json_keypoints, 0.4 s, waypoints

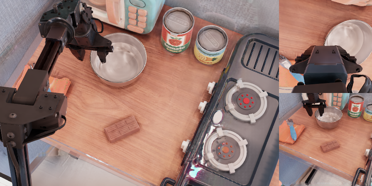R 377 100 51, 5 -12 -99, 24 -96 13, 43. Camera 29 -169 849, 36 17 -92, 42 -91 0
{"arm": {"points": [371.4, 114.2, 169.8, 369.2, 129.6, 46.8, 384.6, 69.4, 54.9]}}

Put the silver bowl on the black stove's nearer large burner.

{"arm": {"points": [368.7, 113.8, 165.7, 371.4, 108.4, 45.4, 376.4, 89.2, 48.0]}}
